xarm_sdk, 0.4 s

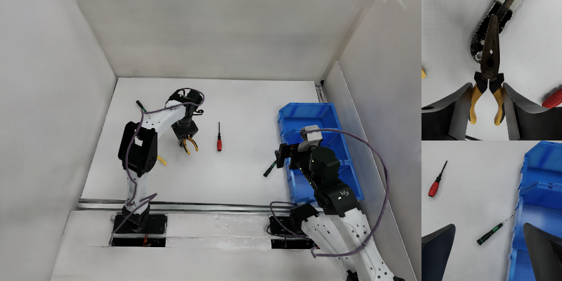R 219 -244 243, 91 20 -36, 21 -98 0, 89. L 362 146 76, 19 18 -96, 53 -84 -6, 42. Camera -165 34 972, 50 0 -87, 1 -100 1
right.set_servo_cartesian([219.2, -244.1, 243.4, 179.7, -68.7, 12.7])
right.set_gripper_position(850)
left.set_servo_cartesian([362.4, 145.8, 75.6, -176.6, -14.9, 31.5])
left.set_gripper_position(397)

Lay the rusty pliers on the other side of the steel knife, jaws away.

left.set_servo_cartesian([409.1, 246.0, 69.0, -177.4, -14.7, 12.7])
left.set_gripper_position(0)
